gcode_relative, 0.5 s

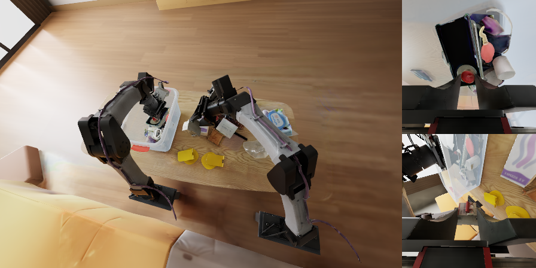R 335 152 201, -4 82 -58, 1 -58 -82, 44. L 379 407 103, 21 9 -97, -25 -96 -14, 34. Camera 54 -2 728, 38 19 -90, 23 -97 -11

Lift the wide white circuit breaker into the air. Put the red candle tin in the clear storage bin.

T1 G91 G1 X0.4 Y0.4 Z-0.2 A0.0 B0.1 C0.0 S0.0
T2 G91 G1 X0.0 Y0.0 Z-0.2 A0.0 B0.0 C0.0 S0.0
